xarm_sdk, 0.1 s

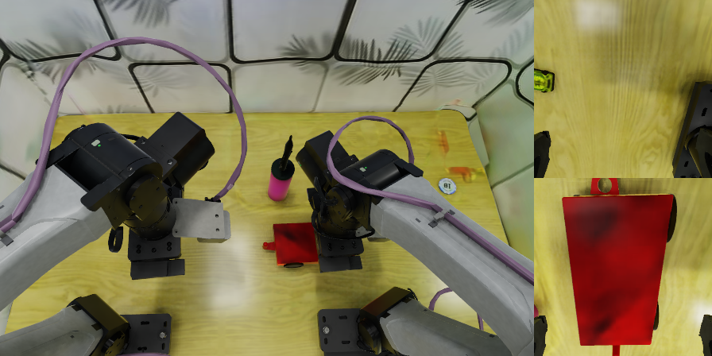R 155 -144 101, -1 0 -100, -100 -7 1, 90. L 141 119 171, 0 0 -100, -100 -8 0, 89. Camera 6 -2 700, 40 -6 -91, -3 -100 5
right.set_servo_cartesian([154.7, -144.4, 101.2, 179.7, 0.0, -85.9])
right.set_gripper_position(850)
left.set_servo_cartesian([141.0, 119.0, 171.1, 179.8, 0.3, -85.6])
left.set_gripper_position(846)

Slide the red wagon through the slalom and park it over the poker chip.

right.set_servo_cartesian([159.5, -140.5, 89.9, 179.7, 0.0, -87.4])
left.set_servo_cartesian([141.2, 119.2, 171.1, 179.8, 0.3, -85.6])
left.set_gripper_position(850)
